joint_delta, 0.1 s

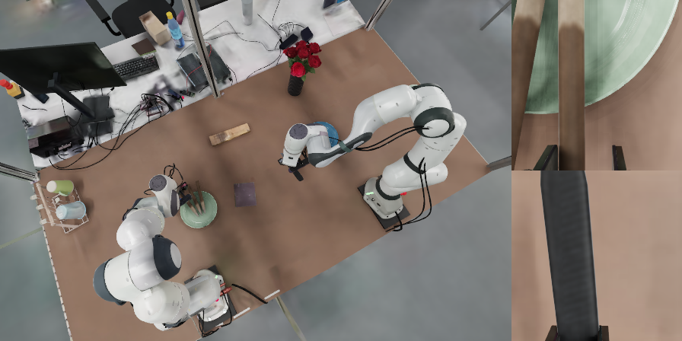R joints -21 23 70 -130 -30 135 -113, 351 -140 125, -1 1 -100, -2 100 1, 26. L joints 1 12 -9 -144 12 162 152, 483 452 55, 10 3 -99, -18 98 1, 41. Camera 56 210 1343, 26 -14 -96, -46 -89 0

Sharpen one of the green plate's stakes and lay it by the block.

R484486518501518492502474 L500528499515499519500499
